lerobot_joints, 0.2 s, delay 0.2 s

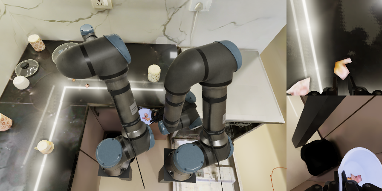R joints -66 -123 -155 13 129 227, 258 -18 -58, -18 61 -77, 43 76 49, 7. L joints -60 -124 -94 -52 90 127, 628 378 13, 0 0 -100, -99 12 0, 21. Camera -145 17 977, 49 3 -87, 6 -100 1
{"right_j1.pos": -66.2, "right_j2.pos": -122.8, "right_j3.pos": -154.8, "right_j4.pos": 13.0, "right_j5.pos": 129.1, "right_j6.pos": 227.1, "right_grip.pos": 8, "left_j1.pos": -59.9, "left_j2.pos": -124.2, "left_j3.pos": -93.6, "left_j4.pos": -52.2, "left_j5.pos": 90.1, "left_j6.pos": 126.6, "left_grip.pos": 24}

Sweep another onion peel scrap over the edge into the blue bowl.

{"right_j1.pos": -66.2, "right_j2.pos": -122.8, "right_j3.pos": -154.8, "right_j4.pos": 13.0, "right_j5.pos": 129.1, "right_j6.pos": 227.1, "right_grip.pos": 0, "left_j1.pos": -67.3, "left_j2.pos": -117.6, "left_j3.pos": -104.9, "left_j4.pos": -47.6, "left_j5.pos": 90.1, "left_j6.pos": 152.7, "left_grip.pos": 24}
